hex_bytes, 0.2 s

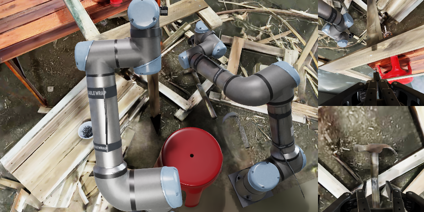R 220 1462 909, 4 99 -14, 96 0 26, 44. L -35 801 723, 1 73 68, -100 0 1, 2. Camera 1606, 0 91 42, 100 0 0

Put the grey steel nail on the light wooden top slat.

80A8028008077FF8007DC7FC7FC800800800800FFF
